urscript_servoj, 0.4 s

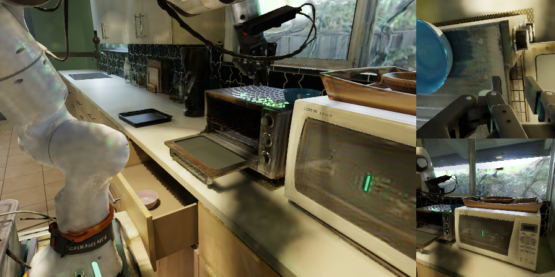R joints 39 -29 -26 -125 -19 119 -69, 510 46 585, 34 0 -94, -94 4 -34, 30. Camera 20 -596 685, 42 84 -34, 90 -44 0
servoj([0.6767, -0.5096, -0.4585, -2.1832, -0.3299, 2.0760, -1.2041])
rq_move(169)

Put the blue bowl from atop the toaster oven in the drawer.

servoj([0.7441, -0.3510, -0.5848, -2.0219, -0.2416, 2.1133, -1.4276])
